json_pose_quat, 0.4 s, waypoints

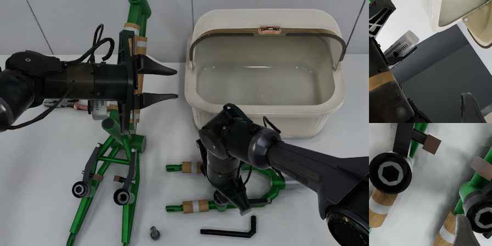R 316 -33 87, 0 1 -100, -87 -50 -1, 36. L 410 61 310, 26 -86 -44, 87 2 50, 33. Camera -13 -8 852, 54 6 -84, 3 -100 -5
{"right": {"position": [0.316, -0.033, 0.087], "rotation": [0.003, -0.865, 0.502, 0.000], "gripper": 0.036}, "left": {"position": [0.410, 0.061, 0.310], "rotation": [0.500, 0.678, 0.508, -0.179], "gripper": 0.033}}

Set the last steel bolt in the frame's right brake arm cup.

{"right": {"position": [0.314, -0.033, 0.093], "rotation": [0.001, -1.000, 0.024, -0.003]}, "left": {"position": [0.409, 0.061, 0.309], "rotation": [0.499, 0.677, 0.510, -0.182], "gripper": 0.034}}
